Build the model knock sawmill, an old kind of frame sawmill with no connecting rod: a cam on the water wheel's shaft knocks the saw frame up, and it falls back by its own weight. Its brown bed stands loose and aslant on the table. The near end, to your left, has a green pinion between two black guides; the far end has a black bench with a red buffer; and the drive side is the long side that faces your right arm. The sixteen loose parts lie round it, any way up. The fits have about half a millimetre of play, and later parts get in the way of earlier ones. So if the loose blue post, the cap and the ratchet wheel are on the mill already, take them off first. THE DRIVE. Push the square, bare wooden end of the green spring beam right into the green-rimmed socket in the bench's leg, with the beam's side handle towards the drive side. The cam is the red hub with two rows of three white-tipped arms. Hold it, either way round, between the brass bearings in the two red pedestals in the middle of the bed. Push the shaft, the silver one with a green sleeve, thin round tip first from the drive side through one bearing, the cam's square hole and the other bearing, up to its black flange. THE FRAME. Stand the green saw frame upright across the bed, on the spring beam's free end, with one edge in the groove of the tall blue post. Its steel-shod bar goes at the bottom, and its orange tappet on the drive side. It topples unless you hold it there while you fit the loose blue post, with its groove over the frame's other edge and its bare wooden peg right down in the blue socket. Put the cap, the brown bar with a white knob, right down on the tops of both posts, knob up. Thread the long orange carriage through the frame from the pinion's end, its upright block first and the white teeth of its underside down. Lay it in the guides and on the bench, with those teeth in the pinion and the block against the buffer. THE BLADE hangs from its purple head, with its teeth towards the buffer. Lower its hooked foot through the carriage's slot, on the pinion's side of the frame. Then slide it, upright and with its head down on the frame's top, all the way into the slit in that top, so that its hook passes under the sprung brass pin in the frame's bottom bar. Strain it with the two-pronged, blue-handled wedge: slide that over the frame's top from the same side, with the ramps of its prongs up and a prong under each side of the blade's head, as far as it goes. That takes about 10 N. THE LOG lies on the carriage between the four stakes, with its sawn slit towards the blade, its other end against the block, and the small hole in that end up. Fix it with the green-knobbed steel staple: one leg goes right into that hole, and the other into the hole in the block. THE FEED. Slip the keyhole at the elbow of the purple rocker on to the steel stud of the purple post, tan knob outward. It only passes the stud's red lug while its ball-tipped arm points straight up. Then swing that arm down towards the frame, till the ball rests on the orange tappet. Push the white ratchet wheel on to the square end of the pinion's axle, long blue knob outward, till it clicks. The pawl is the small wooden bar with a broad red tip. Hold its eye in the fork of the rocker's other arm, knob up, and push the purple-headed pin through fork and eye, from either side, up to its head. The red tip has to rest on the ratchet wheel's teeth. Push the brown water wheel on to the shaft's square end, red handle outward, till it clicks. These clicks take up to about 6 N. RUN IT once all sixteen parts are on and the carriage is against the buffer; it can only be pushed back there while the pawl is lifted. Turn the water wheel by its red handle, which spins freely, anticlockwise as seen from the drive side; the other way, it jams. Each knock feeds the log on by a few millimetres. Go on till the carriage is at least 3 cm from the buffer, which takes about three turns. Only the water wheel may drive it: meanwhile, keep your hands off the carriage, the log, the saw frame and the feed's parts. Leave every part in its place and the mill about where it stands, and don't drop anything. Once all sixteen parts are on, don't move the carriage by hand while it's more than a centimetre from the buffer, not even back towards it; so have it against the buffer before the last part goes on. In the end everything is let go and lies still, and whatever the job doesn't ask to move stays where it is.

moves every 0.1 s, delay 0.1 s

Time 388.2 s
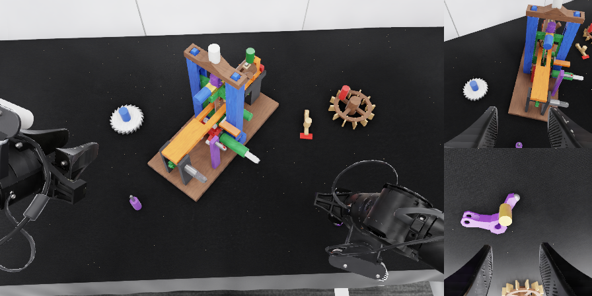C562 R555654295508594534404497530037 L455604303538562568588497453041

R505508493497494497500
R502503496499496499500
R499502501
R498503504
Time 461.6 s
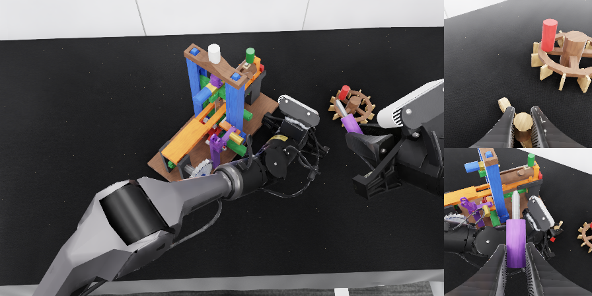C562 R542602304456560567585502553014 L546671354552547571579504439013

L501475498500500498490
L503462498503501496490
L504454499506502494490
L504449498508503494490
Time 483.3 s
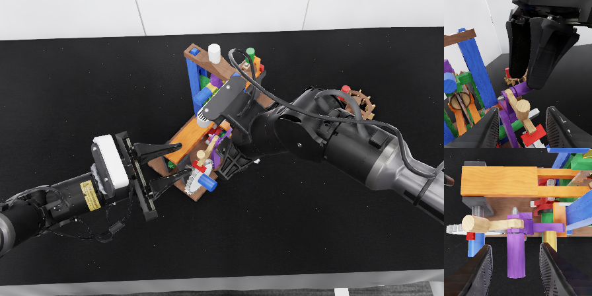C562 R502633318460585534562498579038 L483634314589514543538526411038

R530485488497498501509 L480492545504477509500
R540497497498497505509 L480487549504475509500
R535506499498497505500 L483489539502479507500
R530513505500499505500 L481489533500481506500
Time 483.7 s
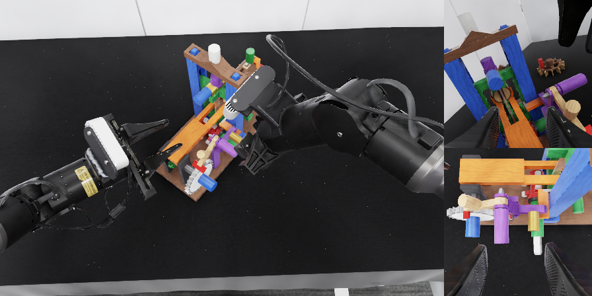C562 R513628319455583534562501579046 L479630325578518560552535422038

R529517511501501506500 L478489530499481505500
R532520516502502506500 L476486530500480505500
R522515509501501504500 L480491523499484503500
R521514509501503504500 L478490520498484502500
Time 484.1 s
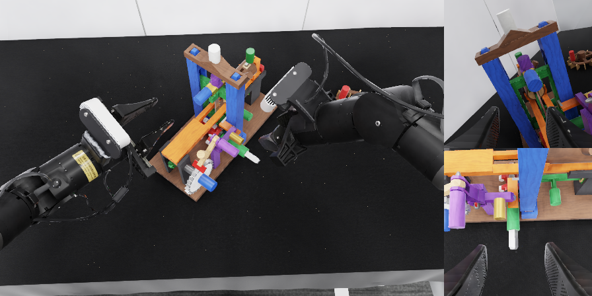C562 R522633325451578538564503577046 L475625332567520571561539431038

R524514512501505504500 L475488519498483502500
R530517516502507505500 L471484521497481503500
R520514509501505503500 L477489517497485502500
R521515509501506502500 L476489513496485501500
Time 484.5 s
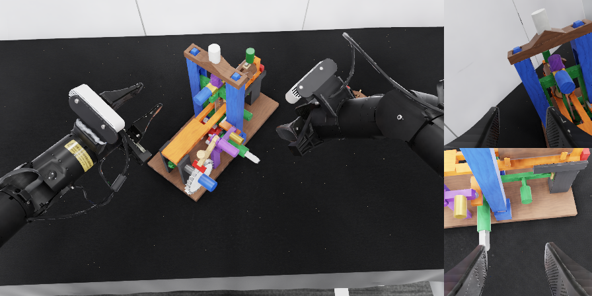C562 R530636332450573546570503571046 L470621336557522580569540440038

R525517511501508502500 L474488510494484500500
R531521515501510502500 L470485510493482500500
R521518509499506502500 L476490509494485500500
R522518508499507501500 L476491504493485499500
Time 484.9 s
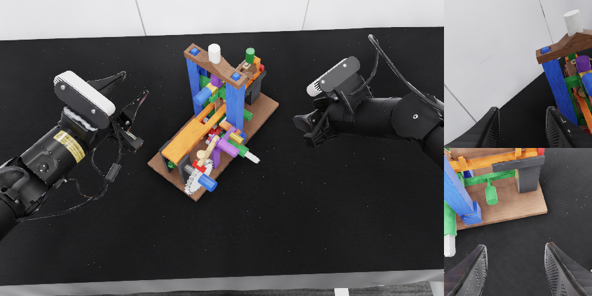C562 R539639338454570555578502563046 L464616337546525585576538448038

R525519508499508501500 L475490500491485498500
R532522511499511501500 L472487498490484498500
R521519506498507501500 L477492499491487498500
R522519504498508501500 L479494494489488497500
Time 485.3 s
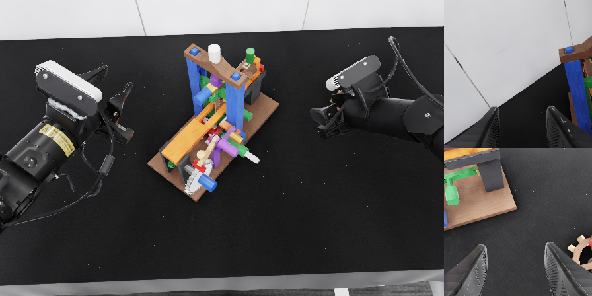C562 R548643344460568562585501553046 L459611336536529589583535456038

R526520504497509501500 L479495489487488496500
R534523506497512500500 L477492485486488496500
R522518502497508500500 L482495489489491497500
R522519501497508500500 L487498482487493496500
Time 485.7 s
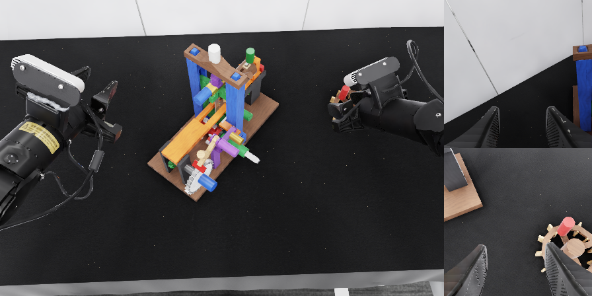C562 R558647348469567567591500542046 L454608332528536589588527461038

R526521501496509500500 L489499475484495496500
R531523501496510500500 L490498471483495495500
R527526504496510501500 L493498464481497495500
R520527506496507501500 L496500461481499494500
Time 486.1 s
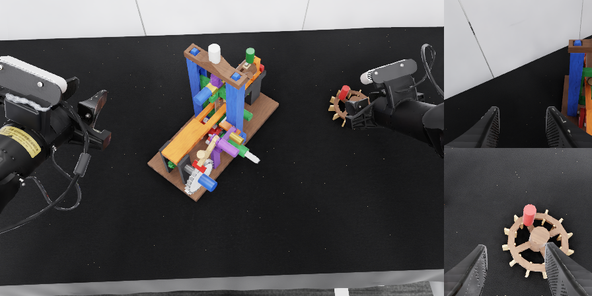C562 R568651352479568571596499530046 L453606324528546584590517461038

R513525505496505501500 L497501464483500495500
R504520504497502501500 L499502468485502496500
R497515504 L500502472487502498500
R493512505498498502500 L500503475489502498500
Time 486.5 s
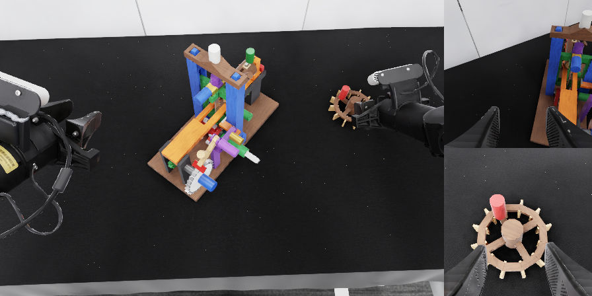C562 R573657355484569571597498523046 L454605315532555577590507458038

R491510504498497502500 L499502479491502499500
R490508502499497502500 L499502484492501499500
R491506499499497502500 L499502486493501499500
R491504498499497502500 L499502486493501499500
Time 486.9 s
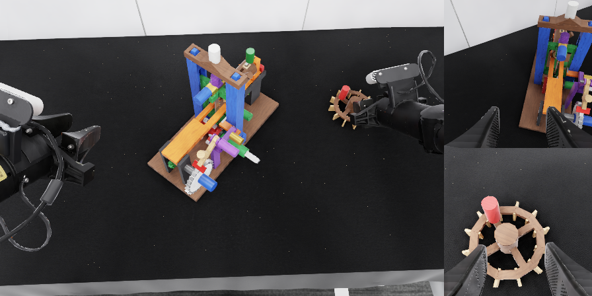C562 R573659357485569571597498522046 L455604309535559573589502455038

R491504497498497502500 L499502486494501499500
R491504496498497502500 L499502486494501499500
R491504496498497503500 L499502486494501499500
R491504496498497502500 L499502489494501500500
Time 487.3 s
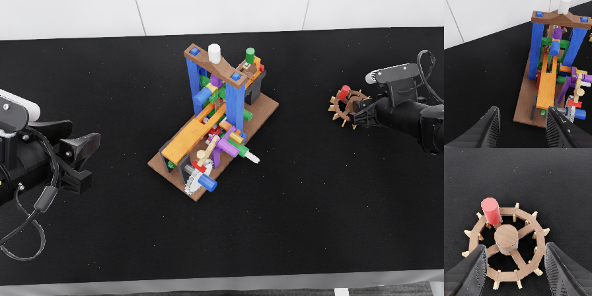C562 R573659357485569571597498523046 L455604306537561570589499454038

R493503497499498502500 L499502492495500500500
R495503497 L498502494496500500500
R497503497 L498503495496500500500
R498502498 L497503495496499501500
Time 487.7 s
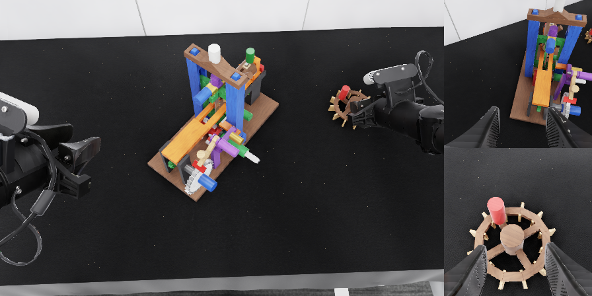C562 R572659357483569570597500524046 L456604305538561569588498453038

R499502499 L497503495496499501500
L496502497497499501500
L498501499
hold
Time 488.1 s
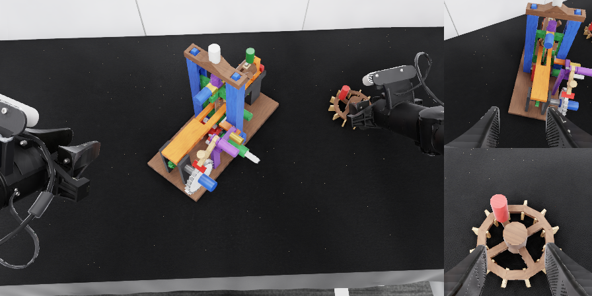C562 R571660356482569570597500524046 L455604304538564567588498453038

hold
hold
hold
R498505505
R497510509
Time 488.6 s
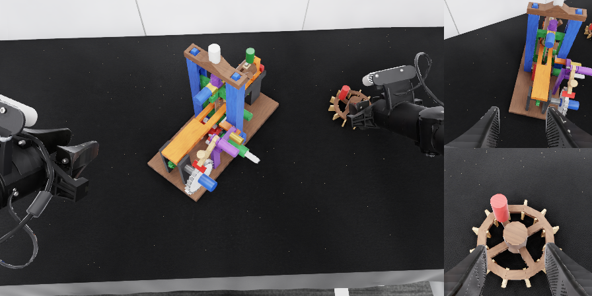C562 R571661356482570570597501524046 L455604304538564567588498453038

R497511512
R499505511
R502501512
R503500511
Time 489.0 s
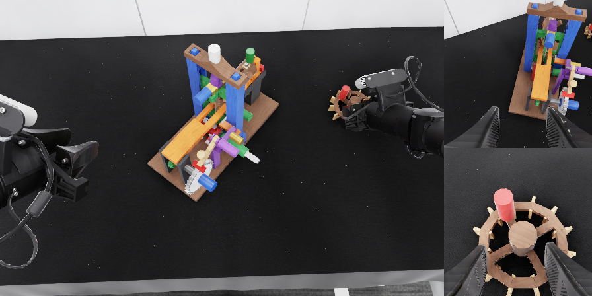C562 R569665358480570568597502525046 L455604304538564567588497453038

R503501511
R502502511
R502500509
R503500509
